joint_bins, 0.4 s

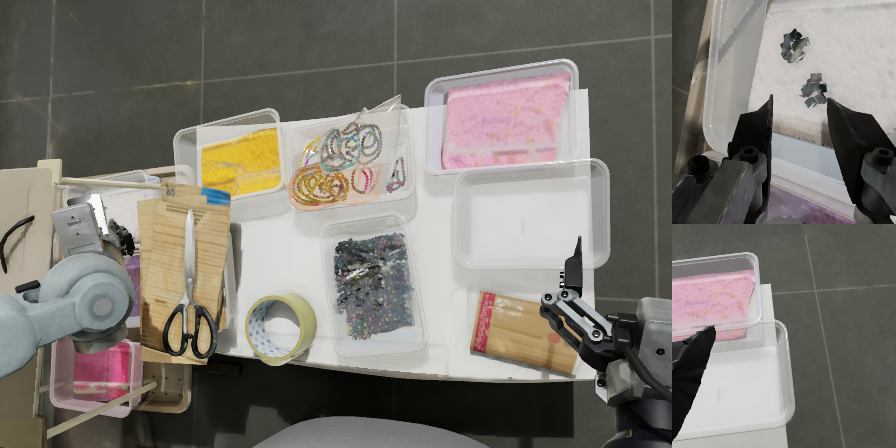R joints 24 12 -94 130 93 10 54, 454 -296 201, 79 -7 -61, -9 -100 0, 92. L joints -25 -52 111 -87 -135 -2 -66, 473 440 21, 27 63 -73, 25 -78 -58, 27. Camera 448 -200 700, 4 33 -94, 1 -94 -33

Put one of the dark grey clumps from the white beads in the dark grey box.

128 128 128 128 128 128 128 255 138 126 123 140 125 116 132 78
